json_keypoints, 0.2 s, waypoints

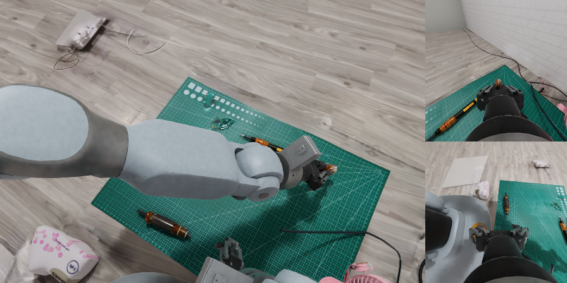R 302 15 117, 0 40 -92, 100 -1 0, 101. L 641 -164 55, 50 -55 -67, -70 -72 6, 14. Camera 306 -11 762, 37 18 -91, 41 -91 -1
{"right": {"points": [302.0, -33.0, 227.0, 241.9, 15.6, 117.3, 362.4, 14.9, 117.1]}, "left": {"points": [580.4, -98.1, 135.0, 629.1, -176.0, 55.9, 652.6, -151.8, 53.8]}}

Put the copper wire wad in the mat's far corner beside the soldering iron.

{"right": {"points": [301.9, -33.1, 227.2, 241.2, 15.5, 117.5, 362.9, 14.7, 117.2]}, "left": {"points": [580.9, -110.2, 113.4, 637.2, -183.1, 35.8, 650.6, -168.4, 34.3]}}
